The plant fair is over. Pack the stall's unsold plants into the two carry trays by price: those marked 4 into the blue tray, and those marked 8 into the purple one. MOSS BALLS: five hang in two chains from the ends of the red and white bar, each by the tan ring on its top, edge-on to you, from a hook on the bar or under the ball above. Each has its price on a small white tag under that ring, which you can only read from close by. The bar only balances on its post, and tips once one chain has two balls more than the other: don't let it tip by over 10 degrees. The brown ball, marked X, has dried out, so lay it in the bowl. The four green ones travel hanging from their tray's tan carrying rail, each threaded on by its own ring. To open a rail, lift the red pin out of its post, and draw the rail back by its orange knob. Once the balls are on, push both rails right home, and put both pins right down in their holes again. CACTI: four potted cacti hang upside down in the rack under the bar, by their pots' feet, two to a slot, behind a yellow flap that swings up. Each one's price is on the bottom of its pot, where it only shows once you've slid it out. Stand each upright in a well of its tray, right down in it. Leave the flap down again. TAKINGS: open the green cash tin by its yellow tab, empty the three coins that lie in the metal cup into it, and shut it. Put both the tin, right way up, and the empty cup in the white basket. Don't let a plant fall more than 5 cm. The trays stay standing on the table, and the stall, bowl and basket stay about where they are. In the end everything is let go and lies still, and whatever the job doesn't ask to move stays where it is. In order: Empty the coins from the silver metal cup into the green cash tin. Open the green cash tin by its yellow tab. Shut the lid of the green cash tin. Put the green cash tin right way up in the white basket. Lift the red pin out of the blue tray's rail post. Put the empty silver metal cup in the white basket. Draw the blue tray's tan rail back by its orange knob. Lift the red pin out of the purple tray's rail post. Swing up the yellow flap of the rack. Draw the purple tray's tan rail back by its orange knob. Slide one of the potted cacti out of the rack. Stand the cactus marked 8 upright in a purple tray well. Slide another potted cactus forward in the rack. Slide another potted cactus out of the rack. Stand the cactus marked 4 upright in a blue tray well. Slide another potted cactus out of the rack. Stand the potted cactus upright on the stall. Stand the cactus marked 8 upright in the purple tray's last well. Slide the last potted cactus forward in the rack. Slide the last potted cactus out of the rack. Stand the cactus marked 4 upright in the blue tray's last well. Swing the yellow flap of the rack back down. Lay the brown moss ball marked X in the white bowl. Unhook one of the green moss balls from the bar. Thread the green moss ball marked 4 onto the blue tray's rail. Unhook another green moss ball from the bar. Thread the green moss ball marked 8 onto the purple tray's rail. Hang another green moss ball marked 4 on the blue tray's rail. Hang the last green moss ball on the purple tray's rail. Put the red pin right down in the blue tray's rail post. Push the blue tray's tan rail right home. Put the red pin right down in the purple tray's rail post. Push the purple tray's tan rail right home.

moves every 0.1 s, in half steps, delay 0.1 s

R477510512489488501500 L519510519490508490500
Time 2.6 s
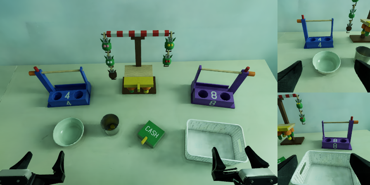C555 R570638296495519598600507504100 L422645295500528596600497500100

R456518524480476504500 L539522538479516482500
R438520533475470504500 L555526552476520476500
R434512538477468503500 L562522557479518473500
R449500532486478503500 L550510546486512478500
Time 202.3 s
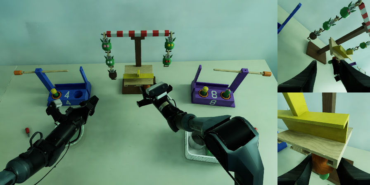C555 R505657373451518585587502549042 L456638340538527588560420498044

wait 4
R501504477
R502504456498500501490
R502506440
R498506433
R497506431
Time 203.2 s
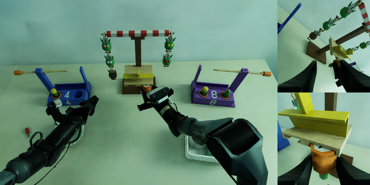C555 R506657367451518585587502549042 L456638340538527588560420498044

R499506430
R500504453
R500478482508500502490
R501454497506508520490 L521502500498500488500
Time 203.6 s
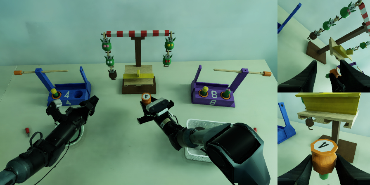C555 R505663356451525583587502550042 L456638340538527588560420498044

R503448496499514532490 L543504500495502473500
R505448493493520542490 L561506499491500462500
R503450489490520546490 L568502500490500456500
R506450490489522547490 L571498501490498456500
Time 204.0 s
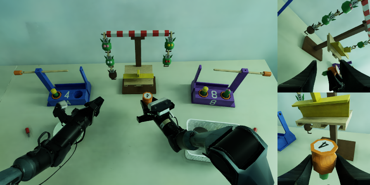C555 R506660355455524586589516543042 L462640339542527587550414502044

R508452489489520547490 L572494503492496455500
R508456489489520547490 L574490506492496455500
R508460489489520547490 L574490506492494455500
R506462490489520547490 L576490507492492455500
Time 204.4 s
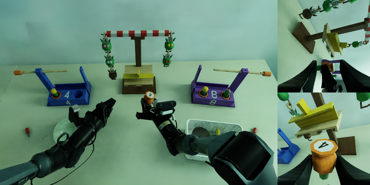C555 R507656353460522589587540529042 L474642339546524585530405510044

R506460490489520547490 L577490504493492454500
R507460492490518546490 L575490505494490455500
R505462493493518542490 L568492504494490460500
R504468495495514532490 L552490504496492468500
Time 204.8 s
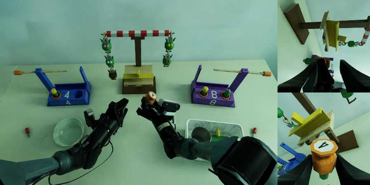C555 R508653351465522591577562515042 L487643339548518586507402517044

R504468495494514535490 L530488505499494480500
R503464496494516540490 L514488504501496488500
R501460497494518544490 L506488503503498494500
R500458500493518547490 L505488504503498494500
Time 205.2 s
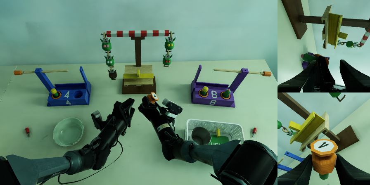C555 R508652349469523592566575503042 L491643339547516587498402520044

R499456503494518548490 L506488503504498495500
R497456504495518550490 L505488502
R497458506495520550490 L504490503
R495458507497520549490 L503494501
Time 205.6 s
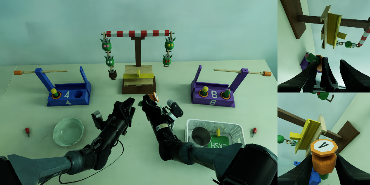C555 R508650349474523594545589491042 L492642339546515587496402519044

R494458510497520549490
R495458512497520549490
R494460514496518548490
R494462514498518547490
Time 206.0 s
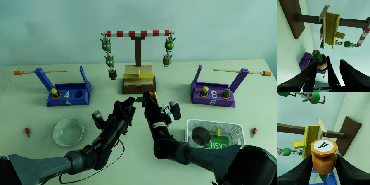C555 R507648350478523595520596481042 L492641339546514588495402518044

R495468512500514534490
R497474506503508519490
R500478504505504509490
R500480504505502504490
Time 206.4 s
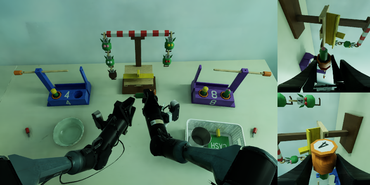C555 R506646351481523596503597477042 L492641339546514588496402518044

R499480503506502503490
R499480503506502503490
R500480504506502503490
R502482504506502503490
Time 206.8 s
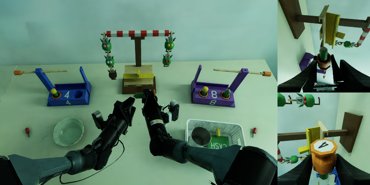C555 R505646351481523595503597477042 L492641339546514588496402518044

R504486503505502502490
R503490501
R501494502
hold
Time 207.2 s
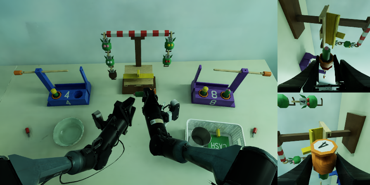C555 R506644351482521596502598479042 L492641339546514588496402518044

hold
hold
L509502520
L515504537
L517506545
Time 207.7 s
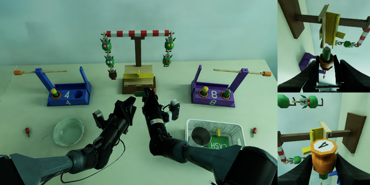C555 R506644351482521596501598479042 L493641341546513588495402517044

L510508531
L509512525495500503500
L508512523
L508512523
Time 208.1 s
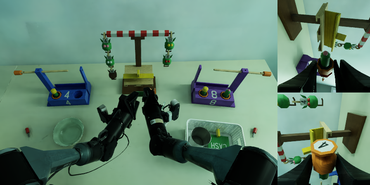C555 R506644351482521596501598479042 L496642346546513588495402517044

L505512522
L504510520
L505508518
L505508518
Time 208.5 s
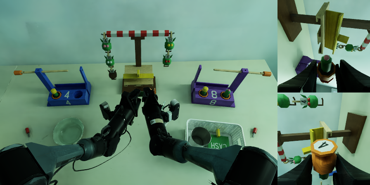C555 R506644351482520596502598480042 L497642349545513588495402518044

L504508516
L501508511
L498508505
L497508504
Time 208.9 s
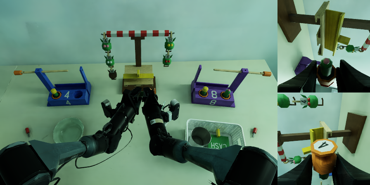C555 R506644351482520596502598480042 L498643352545513588495402518044

L497508504
L498506501
L498506501
L498504501498500501468
L498502501498500501468
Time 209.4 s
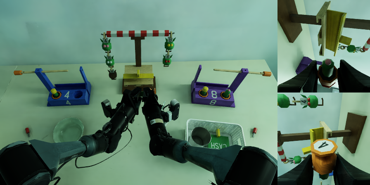C555 R506644351482520596502598480042 L498643352546515588496402518037

L500500500500500500482
L500500500500500500492
L498500501500500500492
L500500500500500500492
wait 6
R500500500500500500522
